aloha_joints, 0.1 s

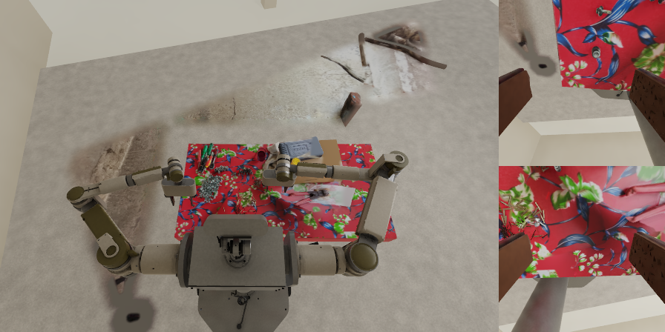R joints 0 63 -112 -90 -90 -94, 376 -167 211, 0 0 -100, -3 -100 0, 84. L joints 8 44 -117 -95 96 -73, 320 305 161, -24 7 -97, 2 -100 -7, 84. Camera -117 -29 1349, 48 0 -88, 1 -100 1
[0.141, 0.763, -2.043, -1.652, 1.671, -1.276, 1.00, -0.008, 1.092, -1.962, -1.578, -1.570, -1.633, 1.00]

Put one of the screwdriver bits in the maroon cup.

[0.230, 0.802, -2.030, -1.599, 1.657, -1.301, 1.00, -0.138, 1.250, -1.905, -1.706, -1.572, -1.548, 1.00]
